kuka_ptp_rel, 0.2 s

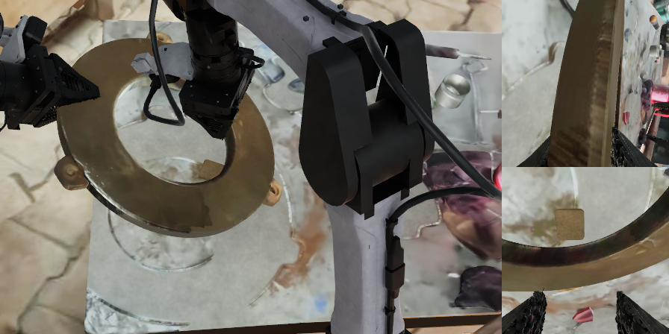R joints 26 117 105 -83 8 -41, 339 -85 121, -4 -17 -99, 92 -39 3, 47. L joints 0 99 59 -19 49 -25, 377 98 116, 32 -77 -56, 1 -58 81, 31. Camera -119 2 719, 53 -16 -83, -9 -99 14

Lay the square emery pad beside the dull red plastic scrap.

R: PTP_REL {A1 0.69, A2 2.17, A3 1.10, A4 0.48, A5 -0.34, A6 1.00}
R: GRIP(46.9)
L: PTP_REL {A1 0.07, A2 0.01, A3 0.03, A4 -0.09, A5 0.05, A6 0.09}
L: GRIP(0.0)
